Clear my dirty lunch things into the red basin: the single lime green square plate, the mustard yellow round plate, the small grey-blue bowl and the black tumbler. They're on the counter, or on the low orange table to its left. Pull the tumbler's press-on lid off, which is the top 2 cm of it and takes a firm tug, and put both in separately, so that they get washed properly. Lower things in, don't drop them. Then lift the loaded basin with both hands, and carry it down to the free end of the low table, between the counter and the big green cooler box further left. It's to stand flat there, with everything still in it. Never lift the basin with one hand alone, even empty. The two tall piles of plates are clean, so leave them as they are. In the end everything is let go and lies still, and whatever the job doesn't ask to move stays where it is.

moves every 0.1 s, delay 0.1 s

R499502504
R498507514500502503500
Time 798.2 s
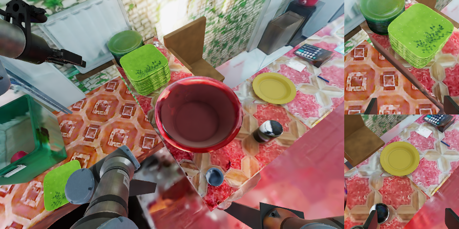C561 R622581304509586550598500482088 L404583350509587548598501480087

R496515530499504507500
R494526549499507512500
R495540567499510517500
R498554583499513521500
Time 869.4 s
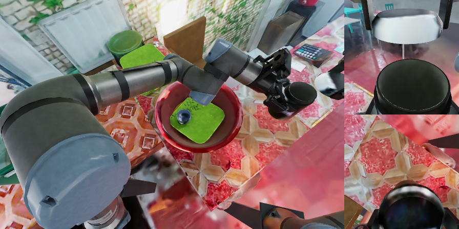C561 R596586312492600504463500407082 L588606314584542466462499407085

R500496500 L497494500
L499496500
L499497499
hold
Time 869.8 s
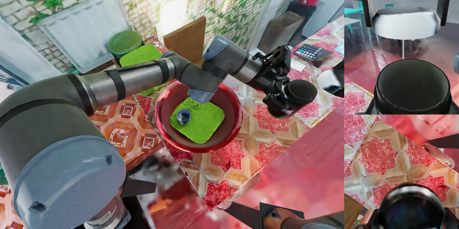C561 R596585312492600504463500407082 L588605314584542466462500407085

hold
hold
hold
hold
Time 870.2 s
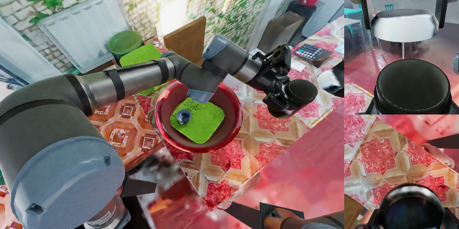C561 R596585312492600503463500407082 L588604313584542466462500407085

hold
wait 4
L499503502
L495507506501500501490
L489513512502501502490
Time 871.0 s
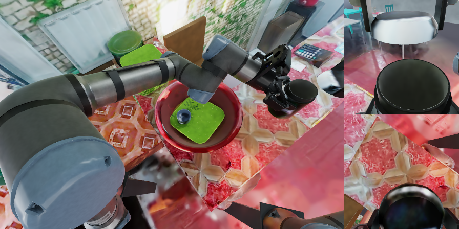C561 R596585312492600503463500407082 L588605313584542466462500407085

L480520520503502504490
L471527526504503505490
L461533531504504506490
L452538534504505507490
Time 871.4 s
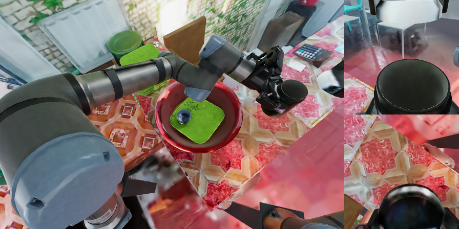C561 R596585312492600504463500407082 L583610318582546465461501408085

L444542535504506507490
L437544533503507506490
L431544530502508506490
L427543525501509504490
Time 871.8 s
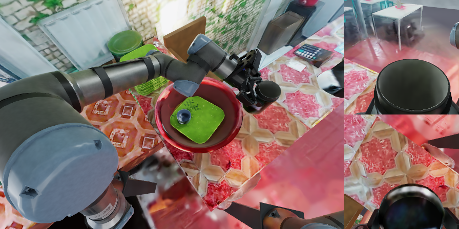C561 R596585312492600504463500407082 L567622328576552462455501411085

L424540520500510503490
L423536514499510501490
L424532509498510499490
L427527503497509497490
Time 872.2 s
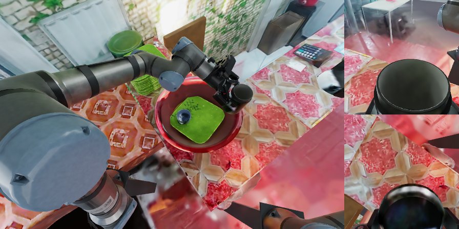C561 R596585312492600504463500407082 L551631332572554457449500414085

L432522499496508496490
L438517495496507495490
L445512493496506494490
L454508493497505494490
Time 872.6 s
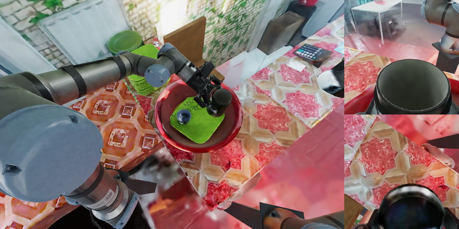C561 R596585312492600504463500407082 L533637331571549450442499418085

L463505493497504495490
L474502495498503496490
L483501496499502497490
L490500498
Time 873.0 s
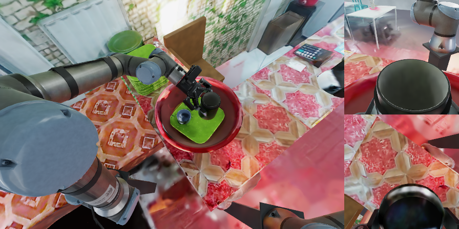C561 R596585312492600504463500407082 L527638330571546447440500420085

L495499499
L497499500
hold
hold
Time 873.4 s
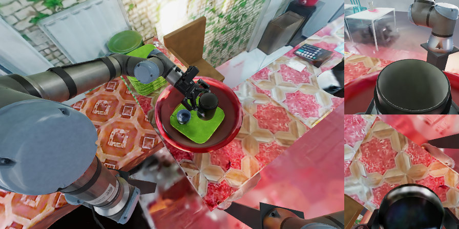C561 R596585312492600504463500407082 L525638330571545446440500420085

hold
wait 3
L501506500
L501511500
L501517500
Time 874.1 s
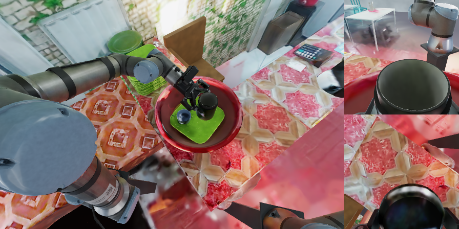C561 R596585312492600504463500407082 L525638330571545447440501420085

L501521500
L501523499
L500524499
L500524499
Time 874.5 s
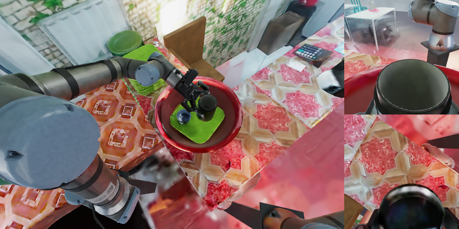C561 R596585312492600503463500407082 L525643330571545447440501420085

L500524499
L500524500
L500525500
L500525500
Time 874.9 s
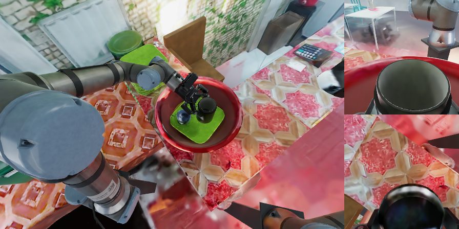C561 R596585312492600503463500407082 L525648330571545446440500420085

L500525500
L500525500
L500525500
L500524500
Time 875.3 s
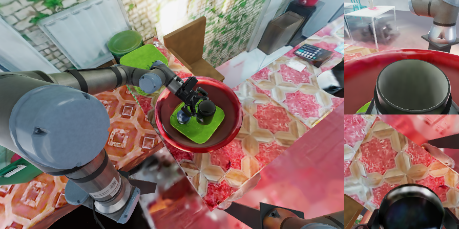C561 R596585312492600503463500407082 L525654330571545446440500420085

L500524500
L500524500
L500525500
L500519500
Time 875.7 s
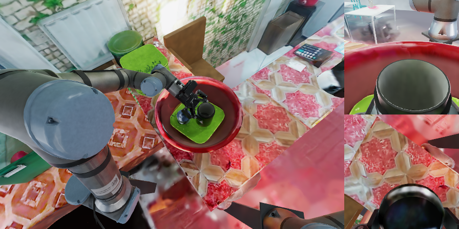C561 R596585312492600503463500407082 L525660330571545446440500420085

L500514500
L500508499500500500514
L500505499
L500503499
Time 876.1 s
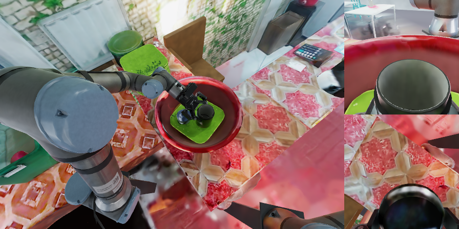C561 R596585312492600503463500407082 L525662330571545446440500420085

hold
L494492505
L487483510
L482465513
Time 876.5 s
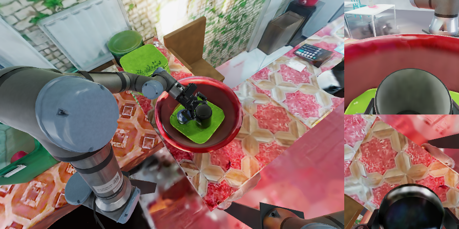C561 R596585312492600503463500407082 L524661330571545446440500420087

L480450516
L481432513
L484420509
L477413505
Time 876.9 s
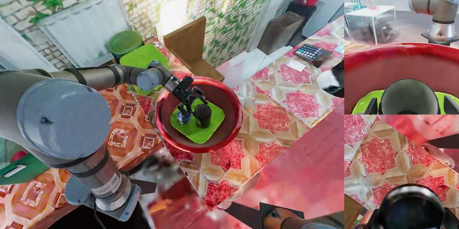C561 R596585312492600503463500407082 L520650333571545446440500420087

L481431502
L472431500
L462433499
L452430499
